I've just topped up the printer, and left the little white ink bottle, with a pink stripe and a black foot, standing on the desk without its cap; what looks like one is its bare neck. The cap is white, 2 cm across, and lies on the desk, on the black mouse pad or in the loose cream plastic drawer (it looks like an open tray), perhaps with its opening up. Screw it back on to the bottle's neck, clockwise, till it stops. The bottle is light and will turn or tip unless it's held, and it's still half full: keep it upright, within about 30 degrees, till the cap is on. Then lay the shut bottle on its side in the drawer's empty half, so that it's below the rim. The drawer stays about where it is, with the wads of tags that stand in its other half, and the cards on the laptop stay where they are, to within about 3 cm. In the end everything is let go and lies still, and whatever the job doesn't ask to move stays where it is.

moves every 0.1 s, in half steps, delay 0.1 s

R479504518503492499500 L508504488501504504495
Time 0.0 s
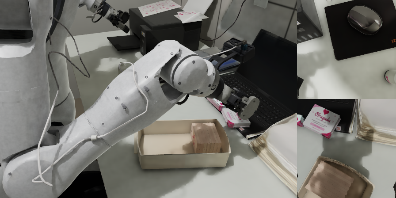C535 R559589379571559539550498414121e451582320 L481585511580559510510503401121e372571458

R456506535506484496500 L518506474499508508495
R440512544506478496493 L527504467500512511489
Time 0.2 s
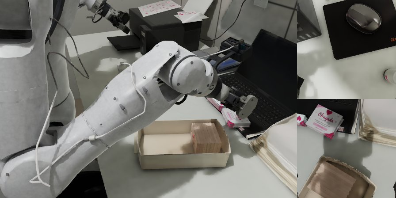C535 R555589383570556544555498416121e448582319 L483586508578562508508503400117e373571460

R437514546506478496493 L529504466501512509491
R438514544508478496495 L529504466501512509494
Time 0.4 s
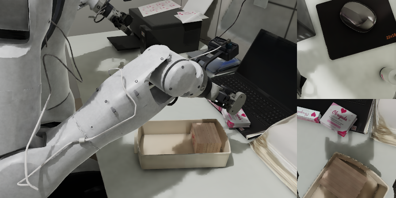C535 R551590386568555550560498420117e445581317 L485586506576565505504503400112e374572462

R460512528504486499500 L516502478500508506500
R461512526503488499495 L518502479500508506492e504494536
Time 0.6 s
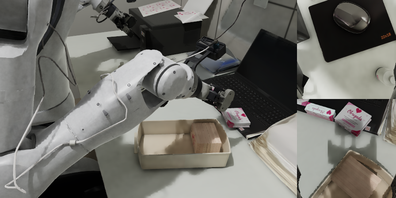C535 R545591390565552555565500424114e441580316 L487587503574567502500503400108e376572464

R451508538506482496500 L520508473499510510492e507492545
R437514546506478496500 L525508466500512511495
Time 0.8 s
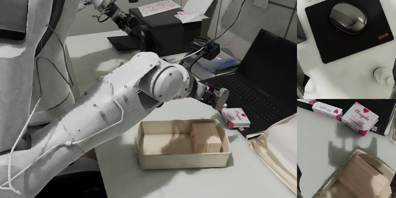C535 R542591393563551559569500427112e439579314 L489587500573569500498503400104e377572467

R461510526503486499500 L517504481500508506500
R458510528503486499500 L518504479500508506491e507490541
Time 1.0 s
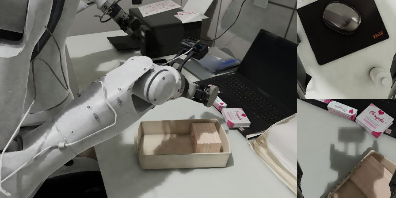C535 R535592398558549565574500433110e436578313 L491588497570571497493502400101e379571472

R449508537506482496500 L520508473501510509491e510484555
R437514546506478496500 L525508466502512511494
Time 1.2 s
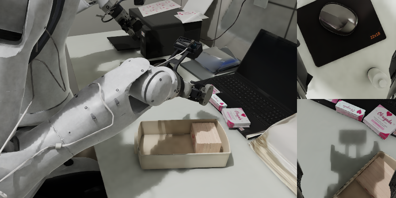C535 R531593402555546570578500438110e434577311 L493589494568573495490502401093e380570476

R461510526503486499500 L516504478500508506500
R462512525503486499492 L518502479500508506492e512484543
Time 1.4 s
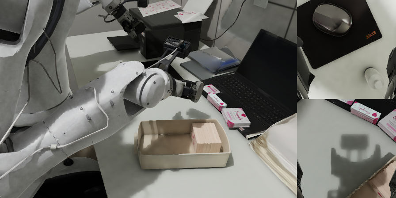C535 R526594405551544573582500443110e433576310 L495589492565575493487502401093e382569480

R457510531505484498492 L516506478499508508492e514478556
R454514533504484499495 L518506479502510507494
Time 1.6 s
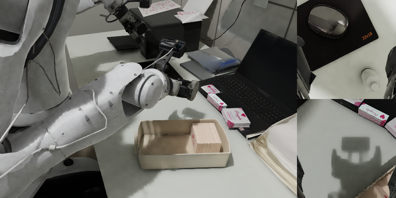C535 R523594407549542576584500446105e433576309 L496590490563577491485501401088e383568483

R463510525503488499500 L515506482502508507500
R472508518503490499500 L512504485501504504500e514480539
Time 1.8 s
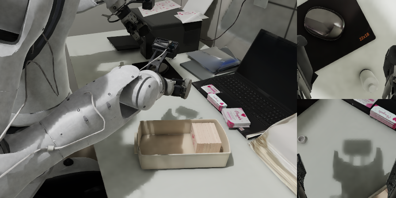C535 R519595411545541580587500451103e432575309 L498591487560579489481501402085e385567488

R478506515503492499500 L510500489499504502500e505474544
R481506512501494498500 L505504493501504504500
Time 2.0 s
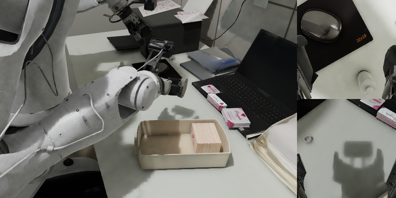C535 R517595412543540581588500453103e432575308 L499591486560579489481501402085e386565490

R483506511 L506502494
R487506508500496500500 L506502494501502503500e506480530
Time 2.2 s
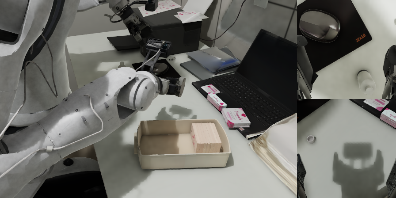C535 R515595413542539582589500455103e431575308 L499591485559580488480500402085e387564493

R488504509502496501500 L506502496e504472536
R489504507502494501500 L503502499501504503500
